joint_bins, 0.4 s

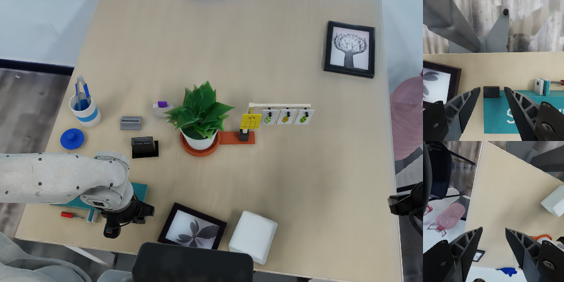R joints -63 35 43 -121 -88 -39 -19, 310 -400 217, 32 12 -94, -34 94 1, 43. L joints -18 -27 54 -130 30 -20 -56, 226 211 48, -8 1 -100, 2 100 1, 46. Camera 20 -25 988, 43 6 -90, 13 -99 0

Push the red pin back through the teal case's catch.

128 128 128 128 128 128 128 136 118 133 127 123 120 123 120 152
